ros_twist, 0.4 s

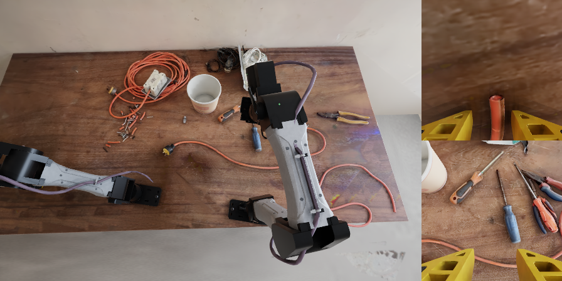R 277 -156 254, 45 -1 -89, 0 -100 1, 33. L -16 610 12, 0 0 -100, -4 -100 0, 30. Camera -46 -70 826, 35 5 -94, 16 -99 0

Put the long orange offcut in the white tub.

right_twist: {linear: {x: 0.000, y: 0.000, z: 0.000}, angular: {x: 0.00, y: 0.00, z: 0.00}}
right_gripper: {position: 0.034}
left_twist: {linear: {x: 0.000, y: 0.000, z: 0.000}, angular: {x: 0.00, y: 0.00, z: -0.01}}
left_gripper: {position: 0.011}
